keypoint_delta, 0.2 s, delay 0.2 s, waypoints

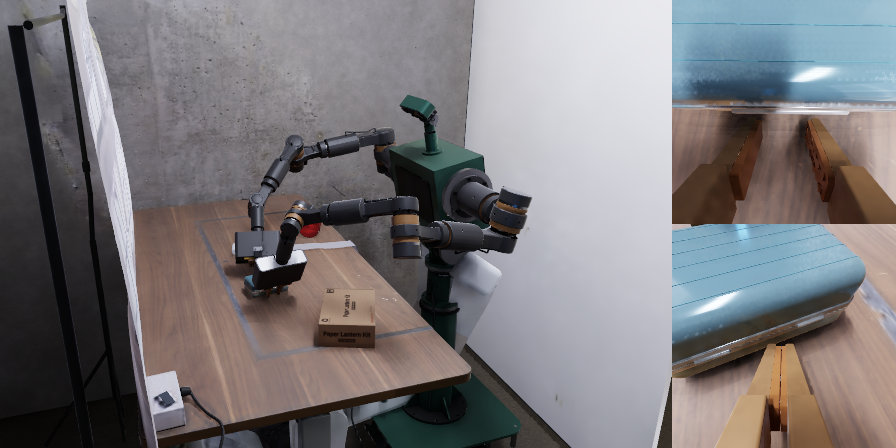R -235 781 1669, 8 64 -76, -99 -1 -12, 0. L -182 783 1573, -23 87 43, 87 -1 48, 24. Camera 803, 0 34 94, 100 0 0

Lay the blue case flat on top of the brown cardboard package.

R499478498507501502498501501 L499481501494499499502499503
